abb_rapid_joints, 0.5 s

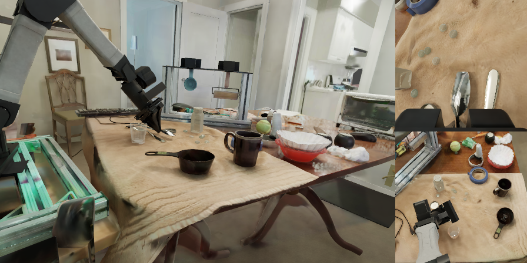R joints 22 113 69 -15 31 81, 446 124 22, 61 -31 -73, -77 -45 -45, 5. Camera 204 -655 232, 45 86 -25, 89 -45 8
MoveAbsJ [21.6,112.5,69.3,-15.4,30.7,80.8], vmax, fine, tool0;
g_MoveTo 4.8;

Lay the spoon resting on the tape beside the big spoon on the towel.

MoveAbsJ [21.6,112.8,70.4,-16.2,30.6,81.2], vmax, fine, tool0;
g_MoveTo 0.0;
